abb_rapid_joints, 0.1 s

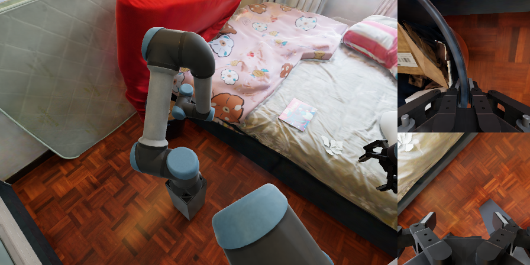R joints -204 -116 117 -90 -90 18, 333 -250 718, 0 0 -100, -68 -74 0, 85. L joints -153 -46 127 -176 -79 24, 345 624 274, -1 21 -98, 5 -98 -21, 9. Camera -194 10 1275, 43 37 -83, 66 -75 1
T_ROB_R: MoveAbsJ [-204.1,-116.1,116.6,-90.1,-89.7,18.5], vmax, fine, tool0;
T_ROB_R: g_MoveTo 84.9;
T_ROB_L: MoveAbsJ [-153.5,-46.1,127.2,-176.0,-79.1,24.3], vmax, fine, tool0;
T_ROB_L: g_MoveTo 9.2;

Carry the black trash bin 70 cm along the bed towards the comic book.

T_ROB_L: MoveAbsJ [-152.7,-49.6,129.8,-175.2,-79.2,25.1], vmax, fine, tool0;
T_ROB_L: g_MoveTo 0.0;
